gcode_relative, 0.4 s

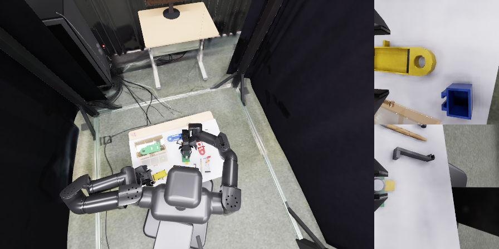R 278 -6 100, -65 -11 -76, -16 99 0, 21. L 109 239 98, 12 -22 -97, 87 49 0, 75. Camera 66 -6 1294, 38 2 -92, 8 -100 2

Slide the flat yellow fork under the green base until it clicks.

T1 G91 G1 X1.0 Y-1.3 Z0.0 A0.2 B-0.2 C1.2 S0.0
T2 G91 G1 X-1.5 Y2.2 Z-0.2 A0.0 B-0.1 C-0.5 S75.9
